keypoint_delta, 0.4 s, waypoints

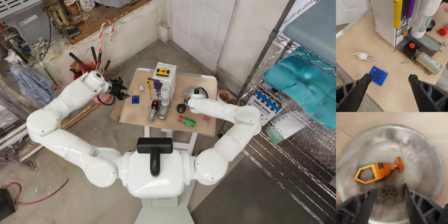R 187 1168 678, 7 84 53, 99 0 -13, 35. L -248 995 635, 50 82 28, 49 0 -87, 60. Camera 1199, 0 89 45, 100 0 0

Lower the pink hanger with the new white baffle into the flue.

R502478498505501499496500499 L500500500498500504502500496
